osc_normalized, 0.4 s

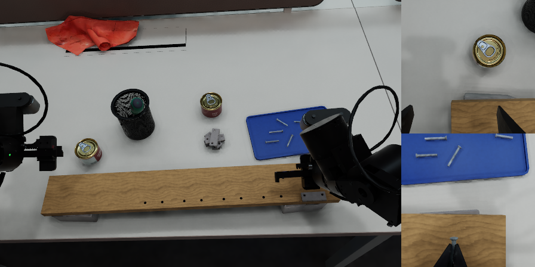R 284 -176 98, 51 4 -86, 8 -100 0, 3. L 292 352 143, 48 0 -88, 1 -100 1, 66. Camera -3 -10 691, 53 7 -85, 3 -100 -7

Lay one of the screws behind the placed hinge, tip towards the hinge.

[-0.056, 0.005, -0.020, 0.000, 0.000, 0.000, 1.00, 0.000, 0.000, 0.000, 0.000, 0.000, 0.000, -0.51]
